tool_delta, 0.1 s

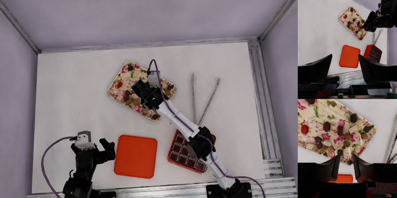R 17 1378 416, 5 85 52, 100 -2 -7, 43. L -189 1230 171, 14 57 81, 93 -36 9, 96. Camera 1455, 0 96 29, 100 0 0

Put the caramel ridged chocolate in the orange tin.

R513502518505501493501 L500500500
